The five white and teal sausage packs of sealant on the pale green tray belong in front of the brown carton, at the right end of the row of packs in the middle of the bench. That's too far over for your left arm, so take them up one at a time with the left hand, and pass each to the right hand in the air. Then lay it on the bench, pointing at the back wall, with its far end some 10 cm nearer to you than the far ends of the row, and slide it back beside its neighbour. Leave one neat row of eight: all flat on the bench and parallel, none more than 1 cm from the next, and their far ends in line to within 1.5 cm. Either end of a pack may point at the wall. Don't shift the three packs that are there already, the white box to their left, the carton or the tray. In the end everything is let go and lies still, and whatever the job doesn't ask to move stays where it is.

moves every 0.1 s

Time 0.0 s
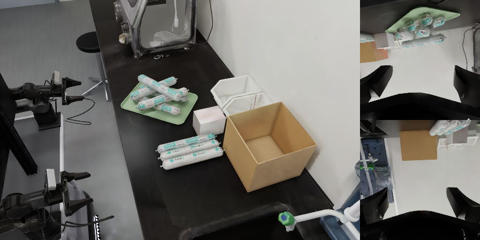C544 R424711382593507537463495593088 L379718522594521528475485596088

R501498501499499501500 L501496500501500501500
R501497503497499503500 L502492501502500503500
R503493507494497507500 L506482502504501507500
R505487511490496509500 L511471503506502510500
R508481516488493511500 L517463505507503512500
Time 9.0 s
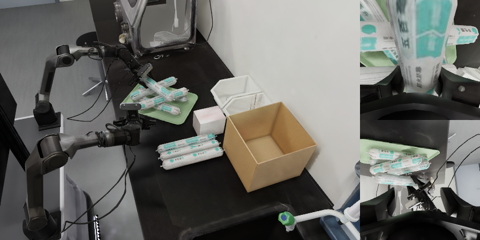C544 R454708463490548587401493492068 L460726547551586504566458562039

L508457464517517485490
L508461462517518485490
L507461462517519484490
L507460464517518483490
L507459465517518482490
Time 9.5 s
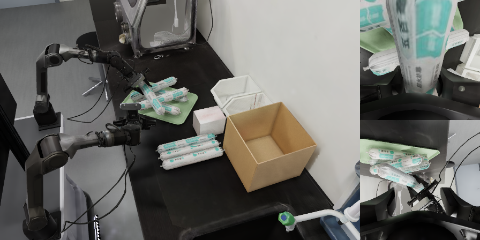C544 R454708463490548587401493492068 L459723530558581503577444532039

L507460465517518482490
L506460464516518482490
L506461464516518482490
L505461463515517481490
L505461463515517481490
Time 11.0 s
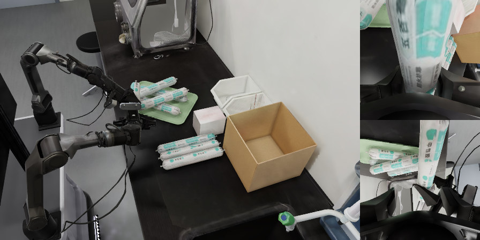C544 R454708463490548587401493492068 L451718494573568490559431459039

L512466494501502486490
L511466493500502486490
L510467491500502486490
L510467491500502487490
L512467494499501487490
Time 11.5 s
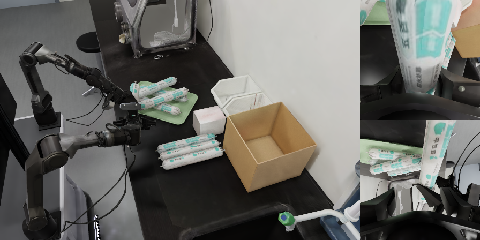C544 R454708463490548587401493492068 L450718492573567489556431454039

L513467497498500487490
L513468499498499487490
L513468500498498488490
L514467500498498488490
L514467500497498488490
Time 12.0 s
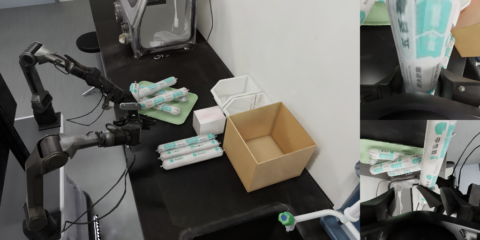C544 R454708463490548587401493492068 L450717491574566489554430453039

L513470499497499489490
L511476499498499491490
L507485500499499494490
L503494500
hold
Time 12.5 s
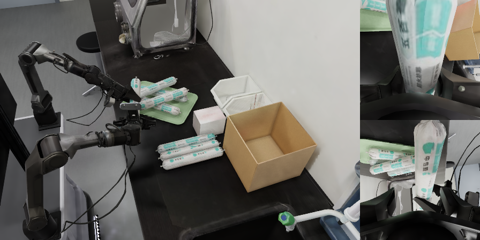C544 R454708463490548587401493492067 L453710491580559488549425456039

hold
hold
R501502503
R502503507499502499500
R500507517499503499500
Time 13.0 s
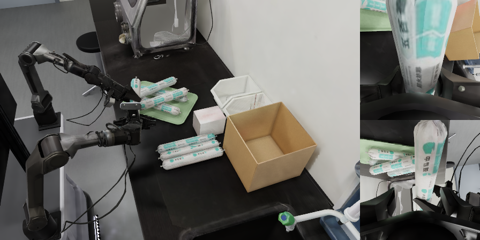C544 R454709465490548587401493493067 L453710491580559488548425455039

R499510525499504499500
R496513531499503499500
R494513533
R494511529500501500500
R495508524
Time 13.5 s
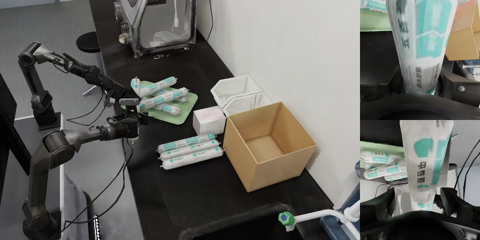C544 R451715477491550586400492494067 L453710491580558488548425455039

R497505516501500500500
R499502510
R501499505
R502497502
R502495501500500498460
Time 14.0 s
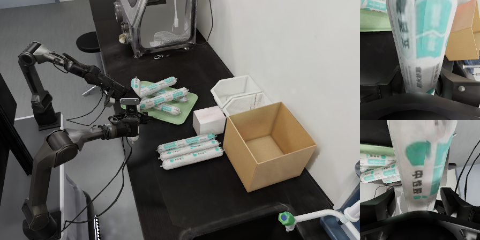C544 R450718480490549586401490494060 L453710491580558488548425455039

R501495500500500498460
R501495500500500498474
R503496499500501498486
R502496499500501498487
R502497499500501498488
R502497499
R501497499
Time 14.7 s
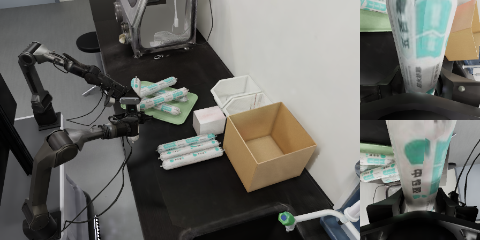C544 R449717481490549586401490494039 L453710491581558488548424455039

R500497499
R500498499
hold
L499503501500500501537
R500499500 L499503501500500501537
